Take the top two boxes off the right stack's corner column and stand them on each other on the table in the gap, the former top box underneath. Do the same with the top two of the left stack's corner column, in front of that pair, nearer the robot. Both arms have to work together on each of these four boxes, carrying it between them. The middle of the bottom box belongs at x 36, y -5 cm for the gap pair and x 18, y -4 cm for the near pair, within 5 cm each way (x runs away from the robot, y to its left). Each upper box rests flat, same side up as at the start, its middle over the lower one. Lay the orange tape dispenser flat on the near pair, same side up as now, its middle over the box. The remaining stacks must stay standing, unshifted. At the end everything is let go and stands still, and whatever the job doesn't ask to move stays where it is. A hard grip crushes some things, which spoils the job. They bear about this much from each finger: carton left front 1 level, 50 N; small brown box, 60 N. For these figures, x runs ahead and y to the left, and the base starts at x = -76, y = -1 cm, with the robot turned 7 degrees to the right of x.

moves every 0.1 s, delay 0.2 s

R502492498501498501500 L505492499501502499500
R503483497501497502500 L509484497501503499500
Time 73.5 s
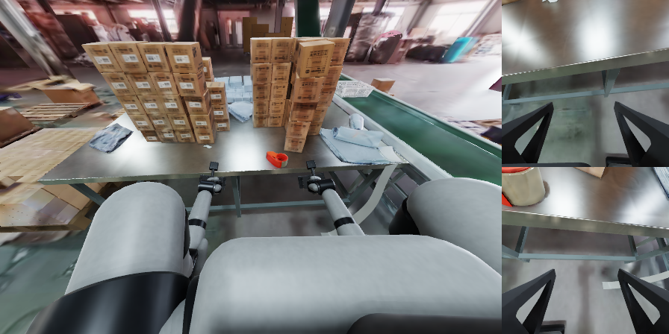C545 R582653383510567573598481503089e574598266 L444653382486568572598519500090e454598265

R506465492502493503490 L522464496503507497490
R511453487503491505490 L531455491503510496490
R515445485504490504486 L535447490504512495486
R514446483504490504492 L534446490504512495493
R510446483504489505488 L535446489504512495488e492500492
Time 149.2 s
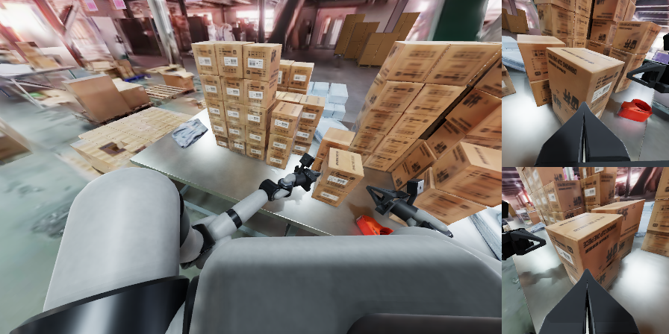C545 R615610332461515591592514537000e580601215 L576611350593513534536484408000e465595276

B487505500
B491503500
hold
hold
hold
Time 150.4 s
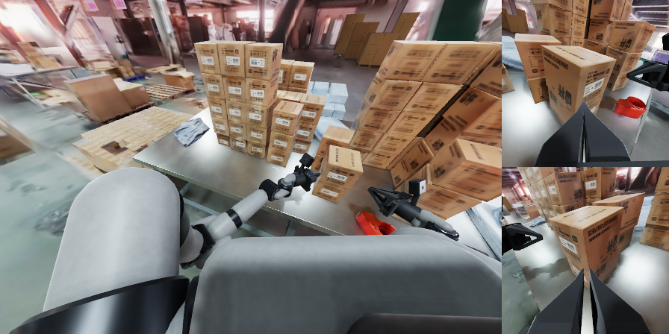C545 R620615333462527588592513536006e585600217 L577613354593513534536484408000e466597279

R527525477478499489508
R527524478478499489512
R527527476477499489508
R526527476477499489512e518489503
R527525475477499489508e517491506
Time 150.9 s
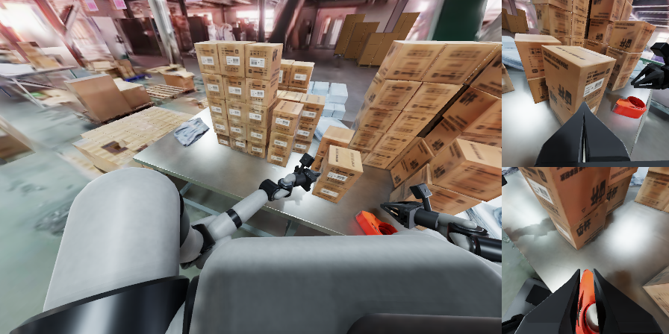C545 R636630320472569567594506533023e596593216 L577613354593513534536484408000e466597279

R527524477478500489511
R527522480478499489508
R518520483482498492508
R512516486487499495500e506498507
R505509493494499498500e499505505
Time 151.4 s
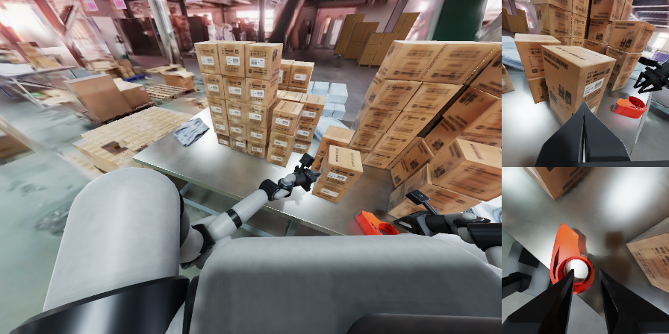C545 R649639311486590541595500532036e604587218 L577613354593513534536484408000e466597279

R500504499
R499501502
R498501502
R499500501
R498501501
R498501501
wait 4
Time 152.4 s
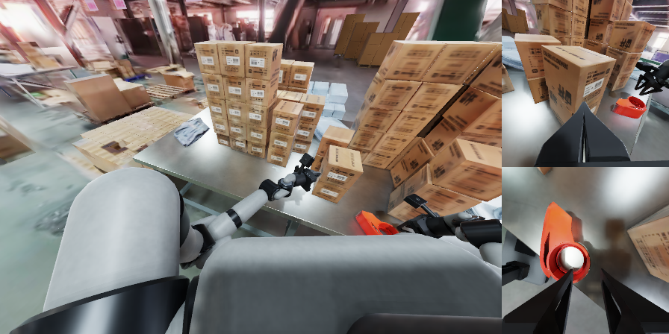C545 R651641308488593535594499533038e605587220 L577613354593513534536484408000e466597279

R499507504500504500500
R499513507500508500500
R501517506500507499500
R504517504500505498500
R505519501500503498500e492512507
R504519499e491512506
R503516499
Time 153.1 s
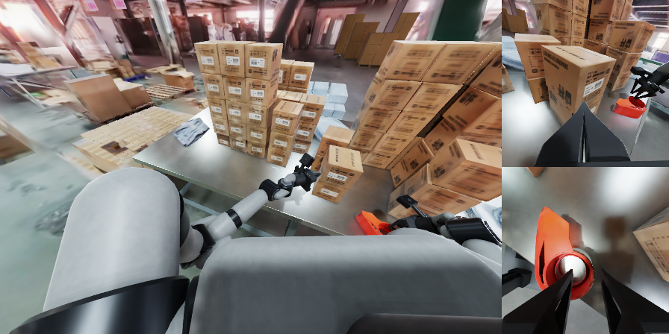C545 R649649311490593536597500525038e604590222 L577613354593513534536484408000e466597279

R502514500
R504508500
R505503499
R506501499
R506501499
